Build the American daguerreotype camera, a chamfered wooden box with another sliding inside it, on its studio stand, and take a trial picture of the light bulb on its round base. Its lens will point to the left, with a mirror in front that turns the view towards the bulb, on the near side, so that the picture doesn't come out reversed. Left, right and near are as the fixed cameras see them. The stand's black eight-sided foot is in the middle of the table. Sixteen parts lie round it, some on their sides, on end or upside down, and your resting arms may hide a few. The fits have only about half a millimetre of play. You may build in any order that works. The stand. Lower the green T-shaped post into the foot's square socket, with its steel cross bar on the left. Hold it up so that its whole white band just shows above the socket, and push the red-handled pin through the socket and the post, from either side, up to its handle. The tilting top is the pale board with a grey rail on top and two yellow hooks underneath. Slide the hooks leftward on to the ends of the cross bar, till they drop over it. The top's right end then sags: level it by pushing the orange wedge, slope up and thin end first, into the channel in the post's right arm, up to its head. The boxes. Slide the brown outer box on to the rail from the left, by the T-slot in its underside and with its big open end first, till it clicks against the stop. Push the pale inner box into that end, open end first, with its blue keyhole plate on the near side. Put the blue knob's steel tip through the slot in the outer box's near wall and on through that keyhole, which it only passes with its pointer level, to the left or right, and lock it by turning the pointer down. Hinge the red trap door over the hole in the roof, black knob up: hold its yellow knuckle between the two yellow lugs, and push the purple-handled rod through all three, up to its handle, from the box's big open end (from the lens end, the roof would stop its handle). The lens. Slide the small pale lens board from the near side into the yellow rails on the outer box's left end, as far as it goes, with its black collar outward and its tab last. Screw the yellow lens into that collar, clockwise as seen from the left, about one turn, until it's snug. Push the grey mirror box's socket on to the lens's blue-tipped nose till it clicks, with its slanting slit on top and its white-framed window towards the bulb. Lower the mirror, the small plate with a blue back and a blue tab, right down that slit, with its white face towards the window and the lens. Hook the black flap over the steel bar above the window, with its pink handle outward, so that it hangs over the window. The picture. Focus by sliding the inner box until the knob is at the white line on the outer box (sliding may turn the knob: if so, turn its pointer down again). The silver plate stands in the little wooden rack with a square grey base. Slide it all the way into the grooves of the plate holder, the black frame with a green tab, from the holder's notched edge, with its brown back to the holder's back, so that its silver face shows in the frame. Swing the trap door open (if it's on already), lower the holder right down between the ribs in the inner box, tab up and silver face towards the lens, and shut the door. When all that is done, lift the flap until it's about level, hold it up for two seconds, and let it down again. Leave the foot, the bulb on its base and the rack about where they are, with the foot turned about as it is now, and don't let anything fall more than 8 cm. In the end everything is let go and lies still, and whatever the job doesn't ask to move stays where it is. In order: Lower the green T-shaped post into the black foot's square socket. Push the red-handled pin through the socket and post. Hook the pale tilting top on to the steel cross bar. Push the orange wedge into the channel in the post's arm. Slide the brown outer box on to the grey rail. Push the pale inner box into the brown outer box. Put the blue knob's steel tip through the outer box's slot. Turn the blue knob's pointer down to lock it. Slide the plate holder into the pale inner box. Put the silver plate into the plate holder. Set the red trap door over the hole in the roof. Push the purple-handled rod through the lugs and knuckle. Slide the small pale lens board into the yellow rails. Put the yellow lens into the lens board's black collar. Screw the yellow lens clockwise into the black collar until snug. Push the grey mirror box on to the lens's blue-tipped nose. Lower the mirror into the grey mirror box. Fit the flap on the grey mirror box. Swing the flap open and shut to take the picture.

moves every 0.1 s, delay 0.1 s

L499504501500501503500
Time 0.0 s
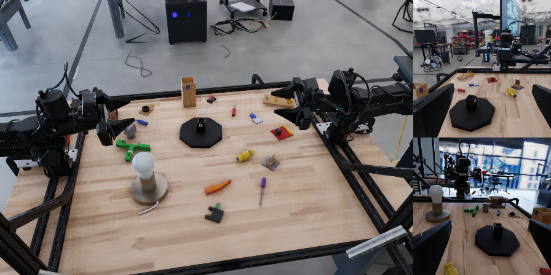C544 R548634429400500502502492600080 L443629414595494531531507405080

L497509503499501506500
L493516505498503512500
L490521506498504516500
L485521506498505518500
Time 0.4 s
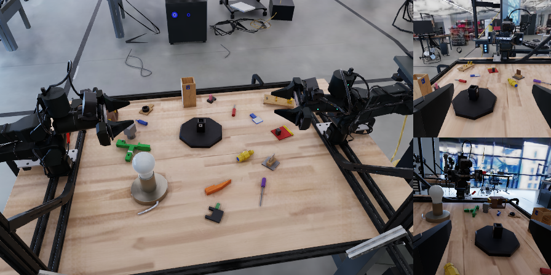C544 R548633429400500502502492600080 L441635417596509528527509404080

L482520506499506519500
L481519508500505518463
L483520507499506518463
L483521508499505518475
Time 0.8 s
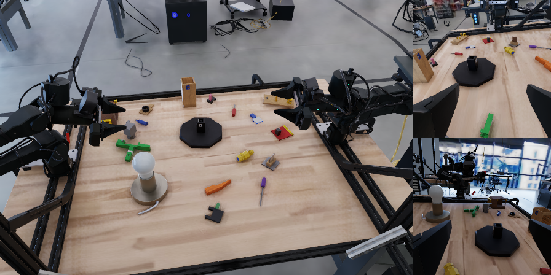C544 R548633429400500502502492600080 L433644420592534522518514403050

L483521508499505519493
L484522507499506519500
L484522508499505519500
L484521508499505518500
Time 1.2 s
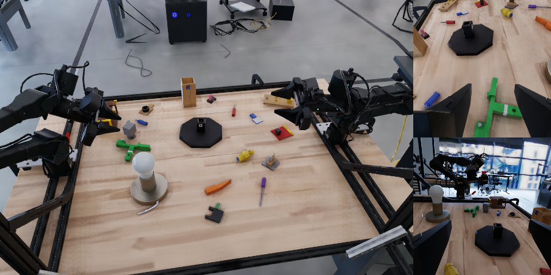C544 R548633429400500502502492600080 L428651422582555515508516402043

L483522508499505519500
L484521508499505518500
L486518507499505516500
L489513505499503512500
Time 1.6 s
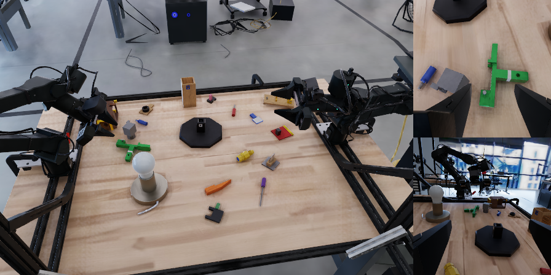C544 R548633429400500502502492600080 L420660425565576508495515401043

L491511504500502509500
L493510503500502508500
L494509503500502508500
L495507503500502506500
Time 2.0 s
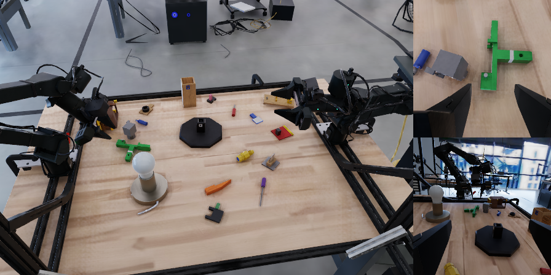C544 R548633429400500502502492600080 L418664426557582506492513401043

L495505503499501505500
L496504502499501504500
L497504501500501503500
L497505501500501503500
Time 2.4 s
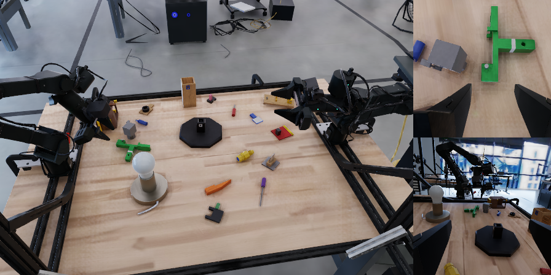C544 R548633429400500502502492600080 L416667427550587503489510401043

L497504502500501504500
L497503502500501503500
L498501501
hold
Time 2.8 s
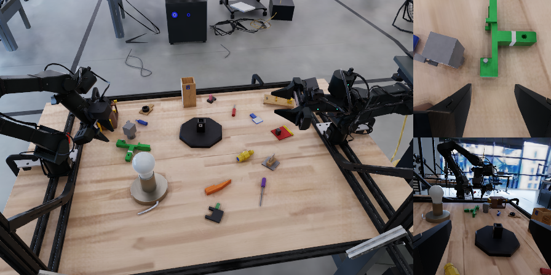C544 R548633429400500502502492600080 L414668428547588503487510401043

hold
hold
L503504500
L505507500
L509512501
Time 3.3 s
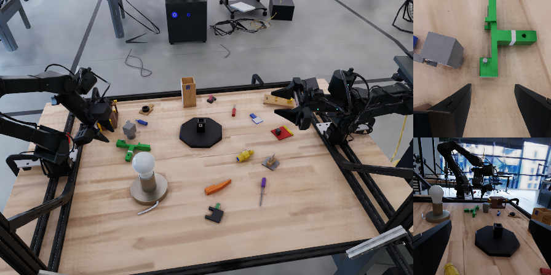C544 R548633429400500502502492600080 L416669427547588502487510401043

L510516501
L508514500
L506511501
L506509500
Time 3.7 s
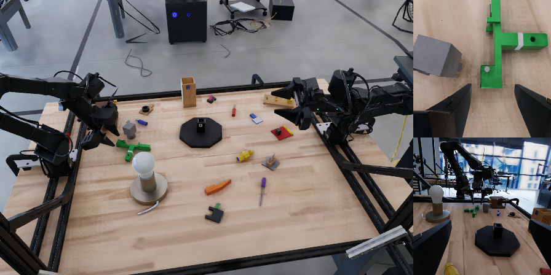C544 R548633429400500502502492600080 L419675428547588503487510401043

L506508500
L504507500
L502505501
L502504500
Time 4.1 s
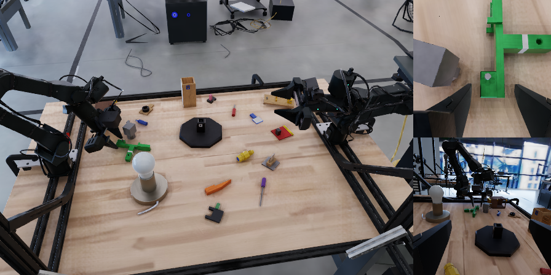C544 R548633429400500502502492600080 L421677428547588503487510401043

L502504500
L502505500
L502505500
L502503500
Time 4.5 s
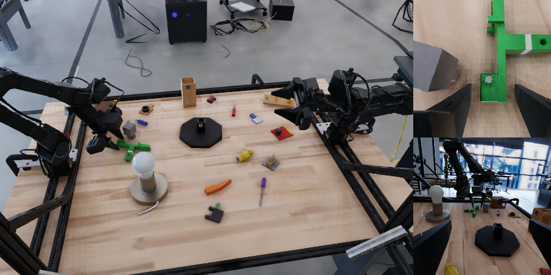C544 R548633429400500502502492600080 L421679428547588503487510401043

L501503499500500500460
L500502500500499499460
L500501500500500500470
L499501500500500500477
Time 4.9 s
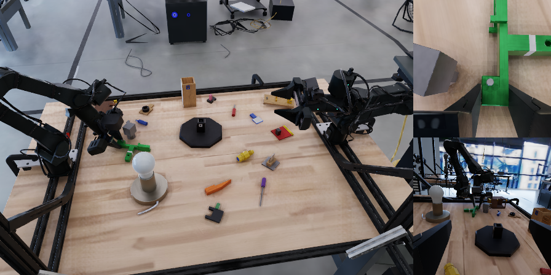C544 R548633429400500502502492600080 L422680428547588503487510401024

L499501500500500500477
L499501499499500500477
hold
hold
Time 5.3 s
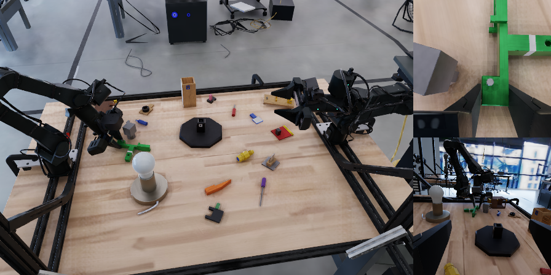C544 R548633429400500502502492600080 L422680428548588503487510401024

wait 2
R500497498497499499500 L500497499
R500494497495498498500 L500493500
R501492495491497496500 L500488501
R501492493489497495500 L501485502
R501492493489497495500 L501484501
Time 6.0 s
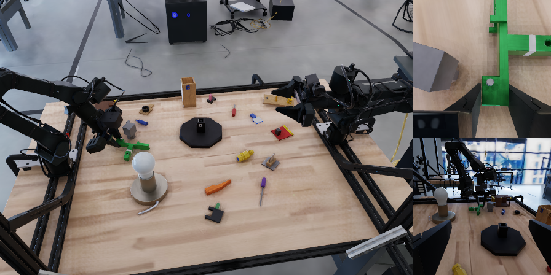C544 R548631427400503499499500600080 L421677428547588502487509401024

R501492492487496495500 L501487501
R501493491484496493500 L500489501
R502495490483496492464 L501494501
R502496491485496492464 L501497502
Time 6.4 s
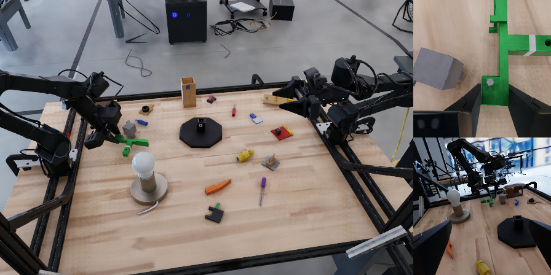C544 R549627423401512492495524597069 L421673428546589502487509401024

R501498494490498495475 L501499501
R501500493490498495494
R501501493489498493500
R501500494489499494500
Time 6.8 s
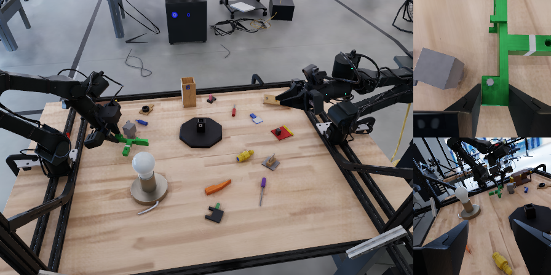C544 R550627420403518487495538592044 L421673428547588502487509401024

R501501494490499495500 L501498501
R501502495492499495500
R500502496492500495500
R501502495492499495500
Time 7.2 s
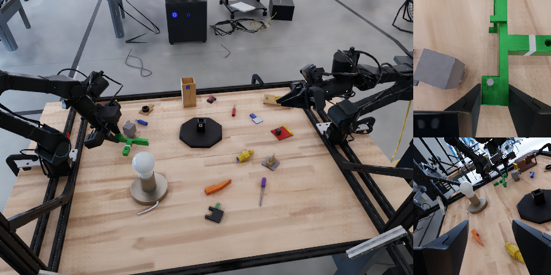C544 R550628418404524482496550587044 L421672428547588503487510401024

R500501497495499497500
R500502498496500497500
R500503497495500496500
R501503496495500496500
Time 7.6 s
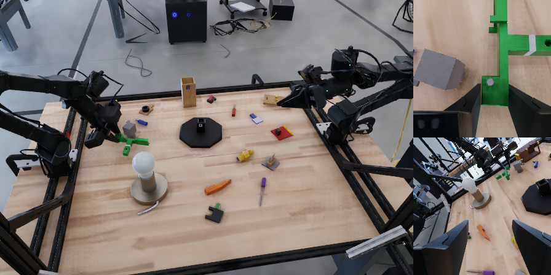C544 R550628417406527480498556583044 L421672428547588503487510401024

R501504497494500496500
R501504496494500497500
R500502498496501497500
R500504497496500497500
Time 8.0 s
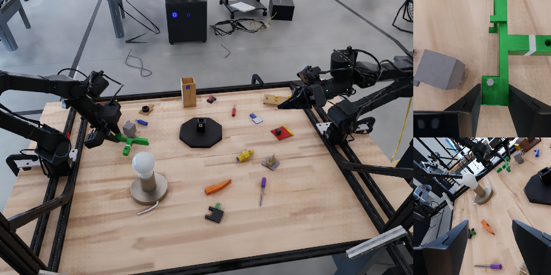C544 R551630415407530478501563578044 L421672428547588503487510401024

R500504498496500497500
R500504499496500497500
R500502499
hold
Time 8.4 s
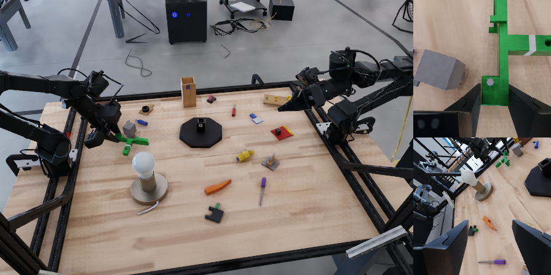C544 R551631415408532477503565575044 L421672428547588503487510401024

hold
hold
L505493499501499500490
L508486498502498500490
L518472496504496498490
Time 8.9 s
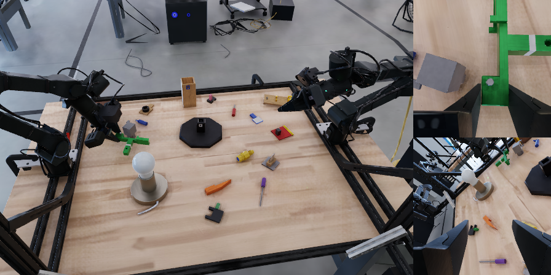C544 R551631415408532476503566575044 L423669428547588504488511401024

L525463494505494497490
L532459493506493495490
L534460493506493495490
L537462492507492495490
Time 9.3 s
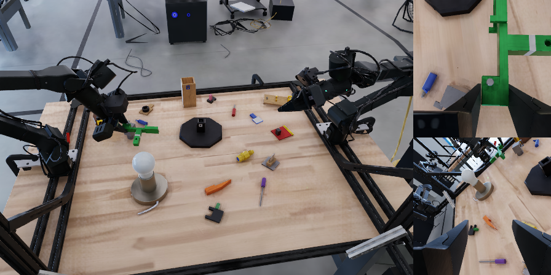C544 R551631415408532476503566575044 L433657426550585514496518402024

L539464491508492495490
L541467492508491495490
L542468493509491494490
L539474493508492494490
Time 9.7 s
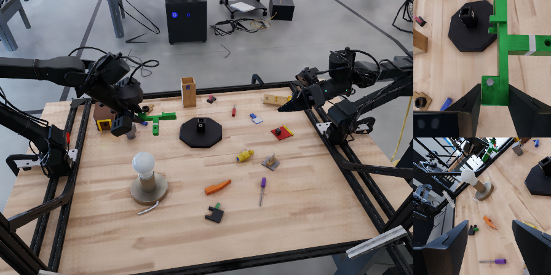C544 R551631415408532476503566575044 L451641422554579531509531405024

L535479493507492495490
L530483495506493496490
L531485494506494496490
L533487494506493496490
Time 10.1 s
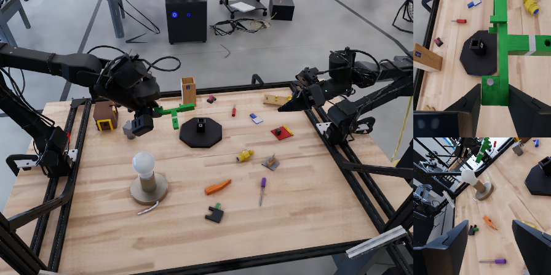C544 R551631415408532476503566575044 L464635420555572543520539410024

L532488494506493496490
L533490494507493495490
L535491493507493495490
L534492493507493496490
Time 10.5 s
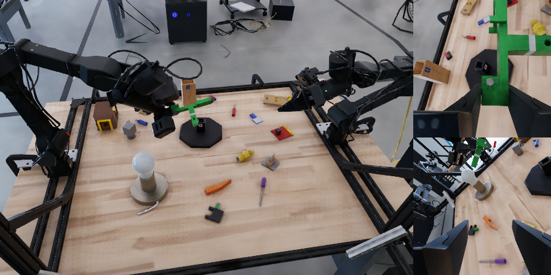C544 R551631415408532476503566575044 L478631416554564555530546416024

L533495493506493495490
L535498494507492495490
L534499493507493495490
L533501493507493495490
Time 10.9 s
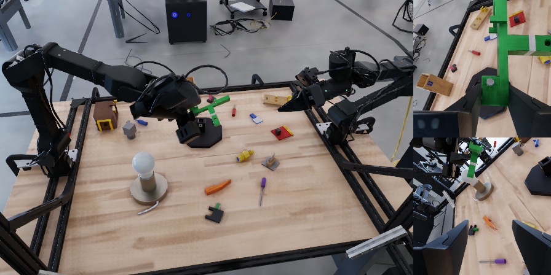C544 R551631415408532476503566575044 L492630413552555565540552424024

L534504493507493496490
L533505493506493496490
L532508493506493495490
L532511494506493495490
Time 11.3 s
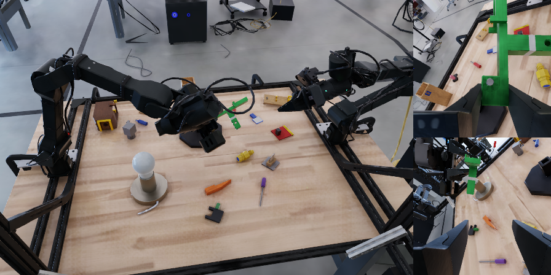C544 R551631415408532476503566575044 L504632411549547573549555432024

L531512494506493496490
L525513495505494497490
L520514496504496497490
L516512496504497498490
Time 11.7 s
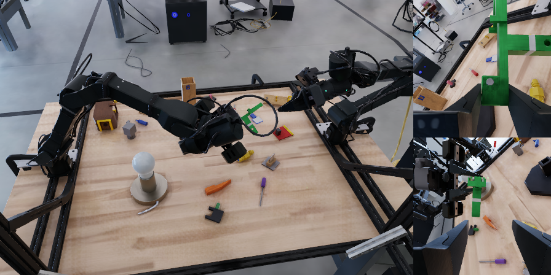C544 R551631415408532476503566575044 L515638409545538580557557441024

L512509497503497498490
L510507498502498499490
L508506498502498499490
L504503499
